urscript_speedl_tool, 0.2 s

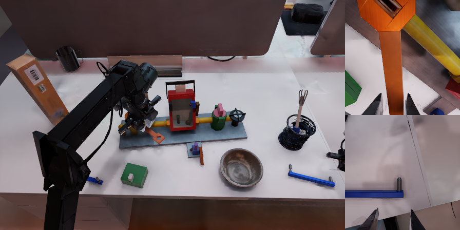R 477 609 282, 7 97 25, 96 0 -29, 27. L -112 590 433, 3 100 6, 67 -6 74, 14. Camera 707, -3 77 63, 100 4 0

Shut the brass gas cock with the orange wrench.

speedl(in_tool([0.000, 0.000, 0.000, 0.00, 0.00, 0.00]), a=5) # right
rq_move(173) # right
speedl(in_tool([0.001, 0.002, 0.035, 0.00, 0.00, 0.00]), a=5) # left
rq_move(255) # left
